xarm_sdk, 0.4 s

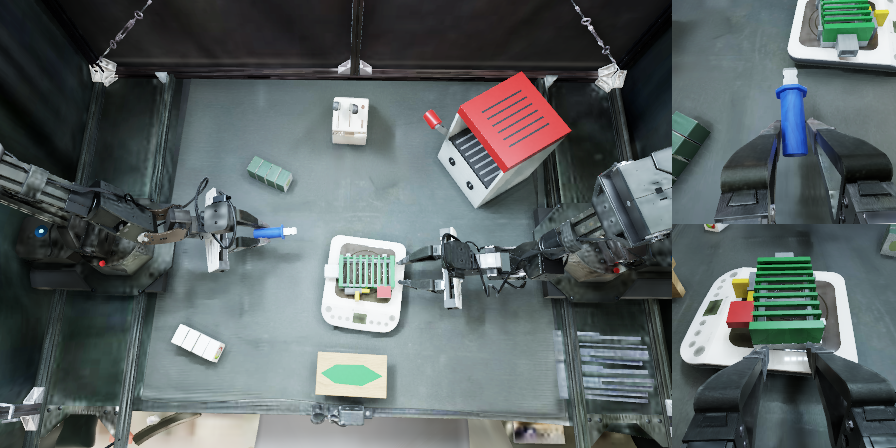R -52 -96 52, -1 93 -37, 100 1 0, 30. L 14 176 86, 12 -84 -54, -99 -11 -5, 20. Camera -250 27 990, 30 1 -95, 2 -100 0
right.set_servo_cartesian([-52.3, -96.4, 52.5, -179.3, -68.0, 89.8])
right.set_gripper_position(401)
left.set_servo_cartesian([13.7, 176.3, 86.3, -174.9, -57.4, -88.2])
left.set_gripper_position(266)

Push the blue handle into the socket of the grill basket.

right.set_servo_cartesian([-52.2, -95.4, 52.8, -178.6, -68.3, 89.0])
right.set_gripper_position(378)
left.set_servo_cartesian([-35.7, 152.5, 83.0, -177.5, -54.7, -89.8])
left.set_gripper_position(0)
